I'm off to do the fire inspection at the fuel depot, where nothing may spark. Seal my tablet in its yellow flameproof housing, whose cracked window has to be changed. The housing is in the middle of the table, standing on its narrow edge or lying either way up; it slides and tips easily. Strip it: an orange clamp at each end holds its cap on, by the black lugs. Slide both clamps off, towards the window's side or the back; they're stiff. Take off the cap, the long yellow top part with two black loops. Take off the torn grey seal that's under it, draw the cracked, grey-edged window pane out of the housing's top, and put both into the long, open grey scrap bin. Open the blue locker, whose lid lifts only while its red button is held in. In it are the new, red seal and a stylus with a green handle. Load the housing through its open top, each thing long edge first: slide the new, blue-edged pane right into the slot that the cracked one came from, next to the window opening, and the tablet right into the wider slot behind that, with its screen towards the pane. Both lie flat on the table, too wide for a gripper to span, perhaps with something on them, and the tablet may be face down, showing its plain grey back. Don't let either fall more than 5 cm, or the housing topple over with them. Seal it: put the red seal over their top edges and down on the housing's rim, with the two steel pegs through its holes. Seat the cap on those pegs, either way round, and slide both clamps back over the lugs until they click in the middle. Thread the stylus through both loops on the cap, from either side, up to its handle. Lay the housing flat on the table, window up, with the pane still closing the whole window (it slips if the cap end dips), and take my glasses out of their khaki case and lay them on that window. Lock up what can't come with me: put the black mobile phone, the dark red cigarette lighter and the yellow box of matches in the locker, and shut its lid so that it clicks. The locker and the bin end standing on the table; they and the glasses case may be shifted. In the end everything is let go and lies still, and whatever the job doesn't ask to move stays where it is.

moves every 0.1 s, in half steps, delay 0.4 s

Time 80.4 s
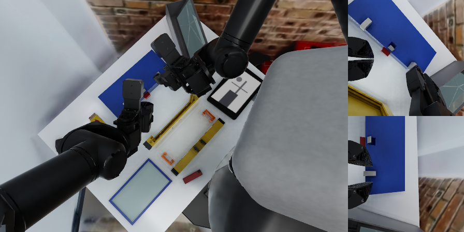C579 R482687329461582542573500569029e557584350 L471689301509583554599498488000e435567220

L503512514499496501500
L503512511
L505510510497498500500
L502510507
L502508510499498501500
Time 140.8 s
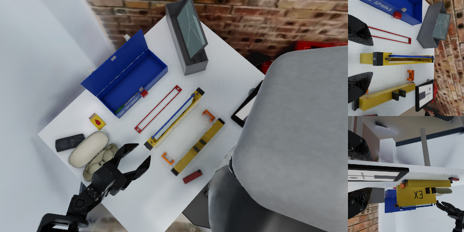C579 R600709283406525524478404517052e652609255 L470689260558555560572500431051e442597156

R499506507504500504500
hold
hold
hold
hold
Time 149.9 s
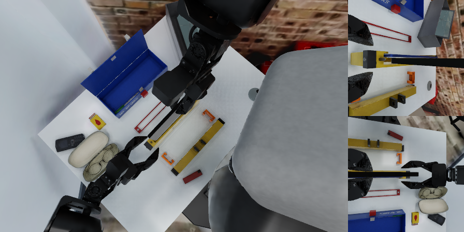C579 R495653286473592472428500569010e567576353 L477697267558555560572500431051e439602165

L500504500499500501472
L499502499499498501472
L500500500500500500479
L500500497500500500492
L499500499500500500494
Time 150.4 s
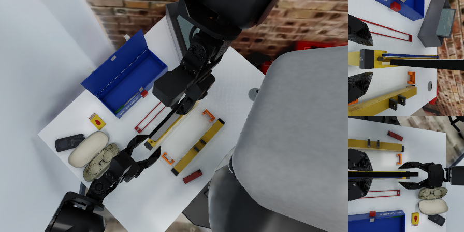C579 R495653285473592471428501569010e567575353 L478699268558555560572500431048e438604166

L500500500500500500494
L501500499500500500494
L501500499500500500504
hold
hold
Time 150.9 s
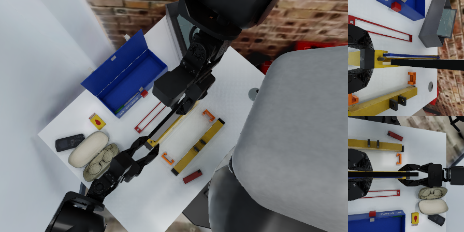C579 R495653285473592471428500569010e567575353 L478699268557556560572500431030e438604166

hold
R499502499
R499504499
R500504497
R500506497
R501508499
R501510499
R501510499
R501510499
R499510499
R497510497
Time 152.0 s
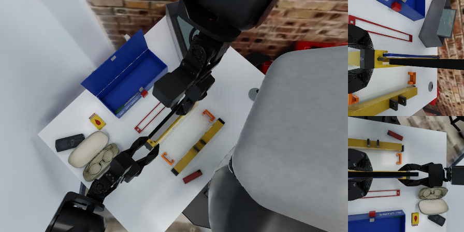C579 R495654285473592472428500569010e567576353 L478699268557556560572500431030e438604166

R498510496
R497508497
R497510497
R499510499
R500510500
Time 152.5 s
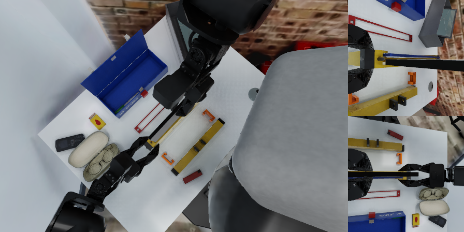C579 R495656285473592472428500569010e567577353 L478699268557556560572500431030e438604166

R500510500
R501510499
R501510499
R500508500
hold
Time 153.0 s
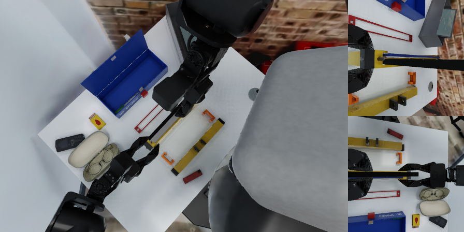C579 R495658285473592472428500569010e566578353 L478699268557556560572500431030e438604166

hold
hold
hold
R503510503497500503491 L500500500500500500514
R506520505495500506491 L500500500500500500507
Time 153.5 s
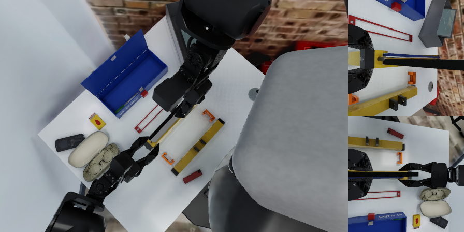C579 R495659285473592472428500569010e567579353 L478699268557556560572500431030e438604166

R507528504496500504491
R507530501497500503491
R504532501
R504536501
R504540501497500500491
R504542501
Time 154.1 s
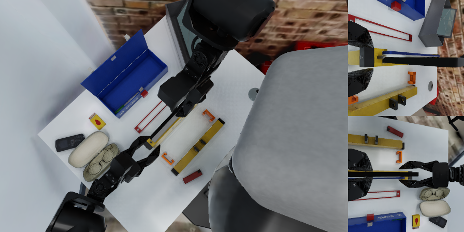C579 R495663285470590469428499569010e571583354 L478699268557556560572500431037e438604166

R504526501
R503524500
R500526500
R503528500
R501516499
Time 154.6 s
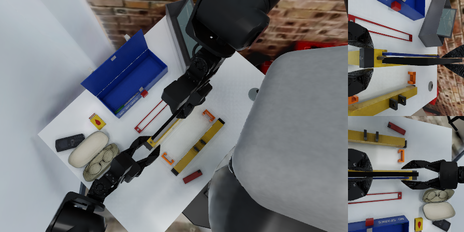C579 R496672286469589468428500569010e573589354 L478699268557556560572500431037e438604166

R503514500
R501514499
R503516500
R501514499
R501514499
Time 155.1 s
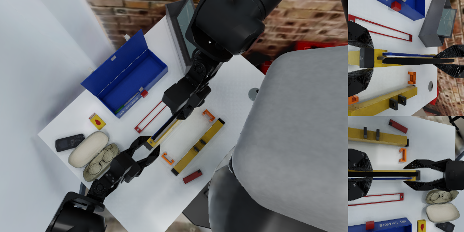C579 R496677286469589468428500569010e573592354 L478699268557556560572500431037e438604166

R500514500
R501512501
R501506501
hold
hold
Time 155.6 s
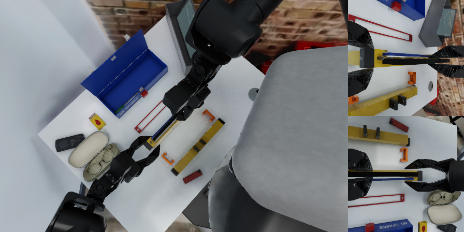C579 R496680286469589468428500569010e573593354 L478699268557556560572500431037e438604166

hold
R500504500
R500506500
R500508500
R500508500
R500508500
R500508500
R500506500
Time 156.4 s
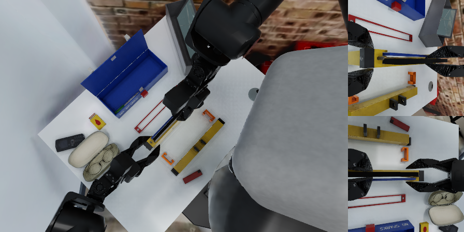C579 R496682286469590468428500569010e573594354 L478699268557556560572500431037e438604166

R500506500
R500506500
R503506500
R500500500
hold
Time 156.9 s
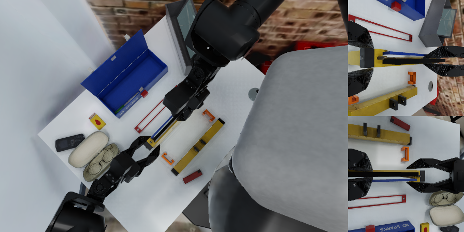C579 R496683286469589468428500569010e573595354 L478699268557556560572500431037e438604166

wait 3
R500500500500500500516 L482480484500500500515
R500500500500500500516 L467462468500500500515
R500500500500500500513 L459452462501498501511
R497502503501500501506 L476468478
R497456503 L480456474499500501500
R497410503 L483432460497502503500
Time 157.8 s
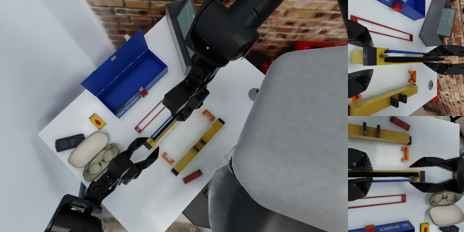C579 R496683286469589467428500569015e573595354 L476697265558556559572500430044e439602164

R475424518503498500521 L505434480496498507500
R462466533507496495520 L541446502492498509500
R462486536507496493515 L564446513493502507500
R474490520504498496505 L539464511
R473510527505498494500 L542470511497502506500
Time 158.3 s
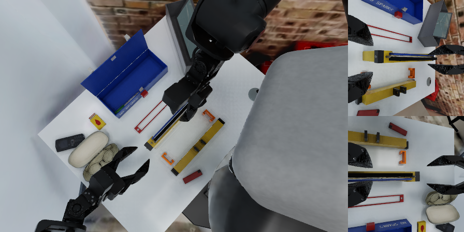C579 R496674286471590467428501569027e573590354 L470685256556559558572499431051e445595152

R463526534505496488500 L553470510491500510500
R455532546506496487500 L571456514493502510500
R473520527504498493500 L546472509497502506500
R482532519 L549492509495504506500
R482554519499500501500 L560506511491502510500
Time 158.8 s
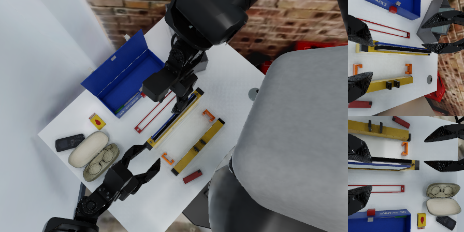C579 R487672293477593471425503566044e565586352 L480676258551567554573499431051e448591147

R485566522 L580500513491504510500
R498570511497504503500 L573516509492504509500
R501572501495506509500 L567532510493506510500
R513578498492506509500 L568542505490504508500
R513550498494504503500 L548522501494506503500
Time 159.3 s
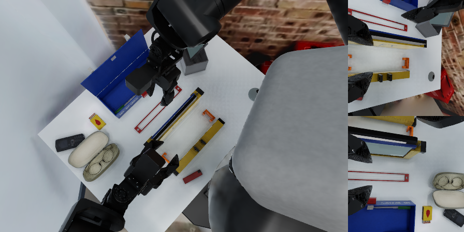C579 R479682301480594472425503566044e559588351 L494674260545575548574499432051e444592154

R514548499496504502500 L538528502494504503500
R501556499496502507500 L541544508492500509500
R513570501496502502500 L553546505492504506500
R511550499497502500500 L540530504494504503500
R507522498 L524530500e500518551
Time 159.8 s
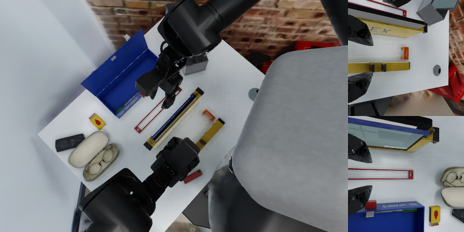C579 R478697302472591470427500568044e563598351 L507681262540581543572500431051e434598175

R504506496 L519530503497502503500e501514541
L515532498
L515524498
L511520497497500500500
L510516498
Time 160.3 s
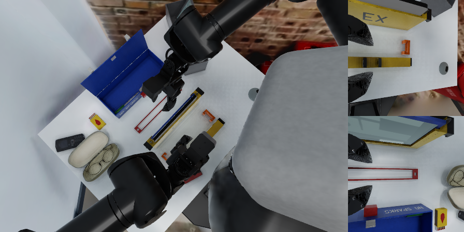C579 R479707302469589468428499569044e565604350 L516690264537585539572500431051e432605192

L510514498
L510514498499500501500
L508512500
L508512497
L506510497
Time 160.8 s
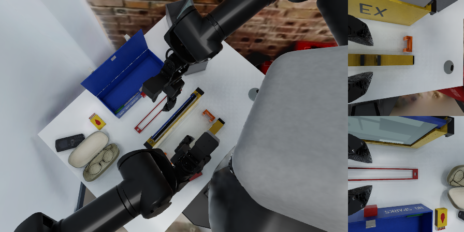C579 R479707302469589468428499569044e565604350 L518695264536586537572500430051e433609197

L506506497e502502513
L503502500e501498511
hold
hold
hold
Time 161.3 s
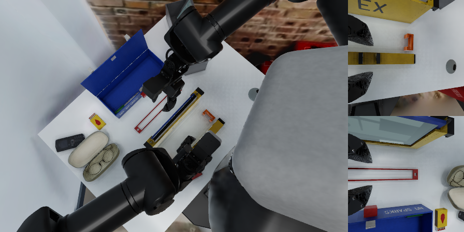C579 R479707302469589468428500569044e565604350 L519698264535586537572500431051e434611199

hold
R499504501
R499510501
R499512501
R499512499
R499512499
R499510499
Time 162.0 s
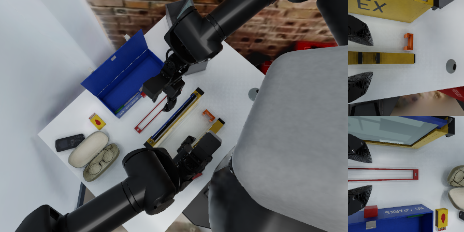C579 R479708302469589468428500569044e565604350 L519698264535586536572500430051e433610200

R497510500
R497512500
R499512499
R499512499
R497512500
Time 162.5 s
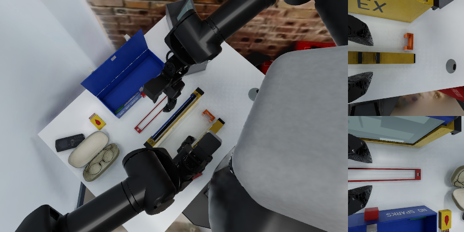C579 R480711302469590468428500569044e565606349 L520698264535586536572500430051e433610200

R497512500
R499510499
R499508499
R497508500
R497506500
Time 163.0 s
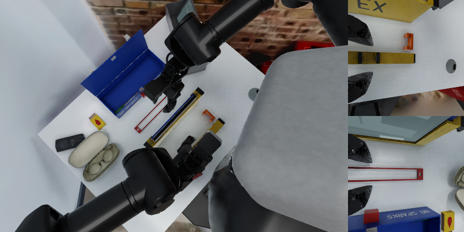C579 R480714302469590468428500569044e564607349 L520698264535586536572500430051e433610200

R497506500
R497506500
R499506499
R499508499
R500500500
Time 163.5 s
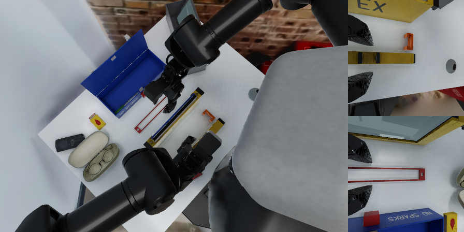C579 R480716302469590468428500569044e564608348 L520698264535586536572500430051e433610200

R500500500
R500498500
hold
hold
R499494501
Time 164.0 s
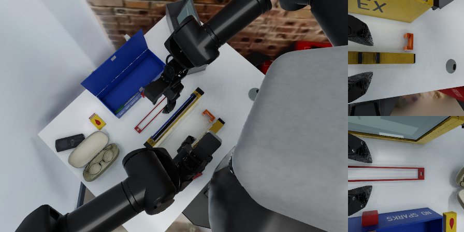C579 R479716302468589468428499569045e563609348 L520698264535586536572500430051e433610200

R499492501
R497494500499500501494
R496496502499500501494
R496496502499500501488
R496498502501500501488
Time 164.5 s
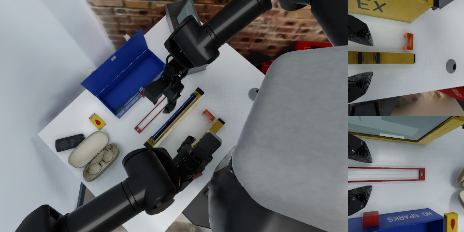C579 R479716302469590468428500569045e563608348 L520698264535586536572500430051e433610200

R496498502501500501488
R496496499500500500488
R497498497500500500488
R499498501500500500494
R500500503500500500494
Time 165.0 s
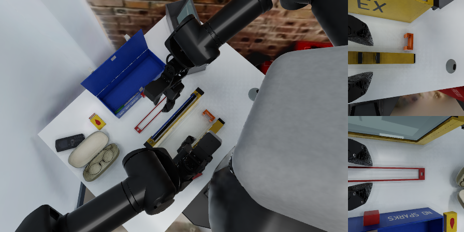C579 R479716302469589468428500570032e564608348 L520698264535586536572500430051e433610200

R500500503500500500494
R501500501500500500504
hold
hold
hold
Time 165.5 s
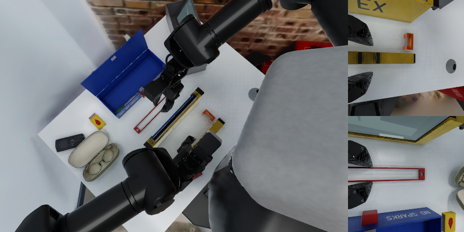C579 R479715302469589468428500569030e563608348 L520698264535586536572500430051e434611200

hold
L499526501
L499546501
L501550493
L501536493
L501528496
L503526497
L503522497
L503514494
L501512496
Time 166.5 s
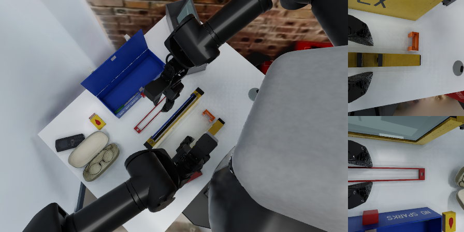C579 R479715302469589468428500569030e564608348 L519707265535586537572501431051e435614200

L503512497
L503514497
L503514497
L503514497
L503510497e502500510
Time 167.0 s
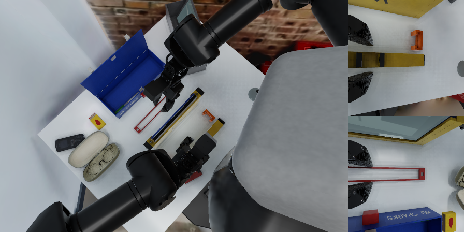C579 R479715302469589468428500569030e564608348 L519711264535586537572500431051e436616200

L503504497497500500460e499498510
L499502499499500501460
L497500503501500501460
L499500501500500500471
L500500500500500500471
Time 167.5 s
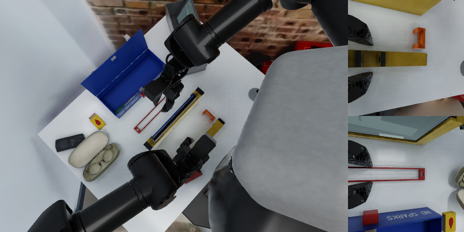C579 R479715302469589468428500569030e564608348 L519714264535586536572500431046e436617201

L500500500500500500470
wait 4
R500458500
R500414500
R493390499
R497390497
R500392497
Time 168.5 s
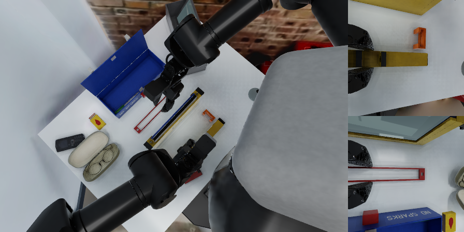C579 R480714302469589468428500569030e564607349 L519714264535586536572500431030e436617201

R498392496
R501394493
R507396490
R520412478
R532426465
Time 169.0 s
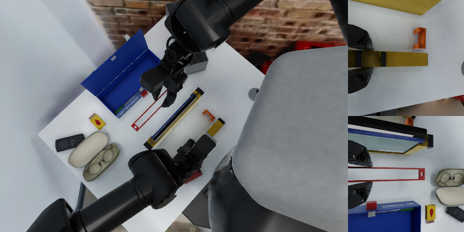C579 R481689301470590467428501569030e568594353 L519714264535586536572500431030e436617201

R542464457499498501500
R535492462
R535508467
R528506472
R519504482499500499500
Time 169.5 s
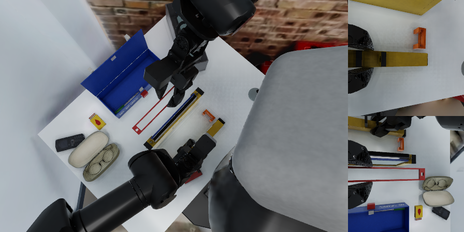C579 R487668295469589467428500569030e572584354 L519714264535586536572500431030e436617201

R509512490
R503518497
R506518497
R504516496
R503514497
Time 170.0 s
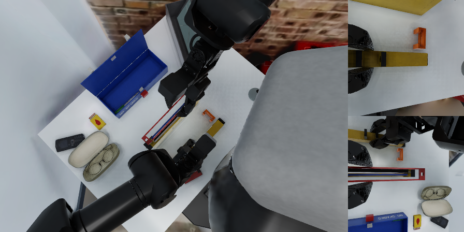C579 R494669288469589467428501569030e574585354 L519714264535586536572500431030e436617201

R503514497
R503514497
R503514497
R501508499
hold
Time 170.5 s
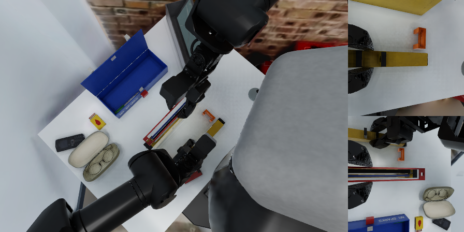C579 R495672288469589467428501569030e574588354 L519714264535586536572500431030e436617201

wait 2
R501506499
R503510497
R504508498
R503508500503500500500
R503512500
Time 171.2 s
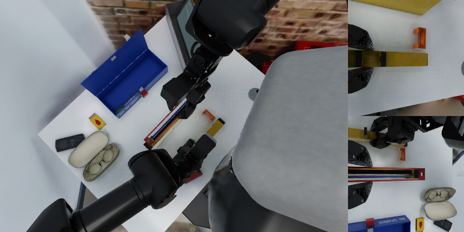C579 R495674287469589467428501569030e575589354 L519714264535586536572500431030e436617201

R506510497
R504510498
R501510499
R501510499
R500510500
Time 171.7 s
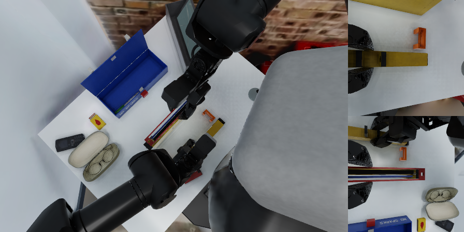C579 R495676287469589468428500569030e574590354 L519714264535586536572500431030e436617201

R500512500
R501508499
R500508500
R499510501
R500512500
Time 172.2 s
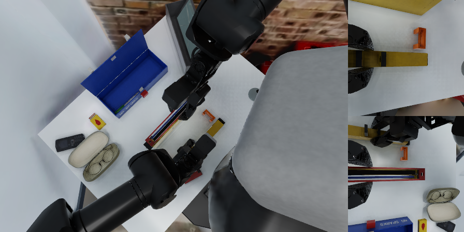C579 R495679287469589468428500569030e574591354 L519714264535586536572500431030e436617201

R500510500
R500510500
R500510500
R501512499
R501512499
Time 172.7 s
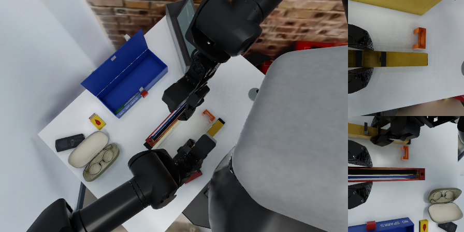C579 R495681288469589468428500569030e574592354 L519714264535586536572500431030e436617201

R501512499
R500510500
R500510500
R500510500
R500512500
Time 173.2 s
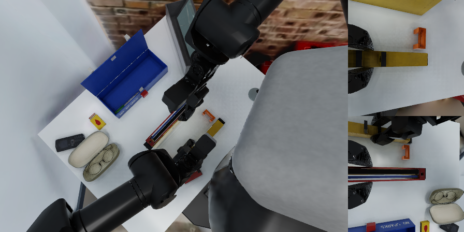C579 R495683288469589468428500569030e574593354 L519714264535586536572500431030e436617201

R500512500
R500510500
R500510500
R500508500
R500500500
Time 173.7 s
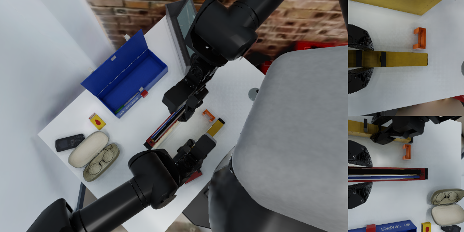C579 R495686287469589468428500569030e574595354 L519714264535586536572500431030e436617201

R500500500
R500498500
R501498501
hold
hold
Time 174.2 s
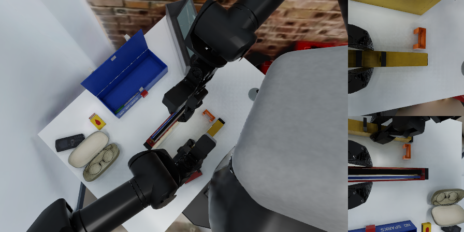C579 R495687287469589467428500569030e573595354 L519714264535586536572500431030e436617201

hold
R500498503500500500517
R500498503500500500517
R499498501501500501513
R499498499500500500505
hold
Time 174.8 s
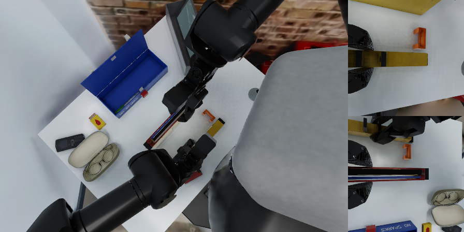C579 R495687287469589467428500569031e573595354 L519714264535586536572500431030e436617201

hold
hold
hold
R500470500
R501440501
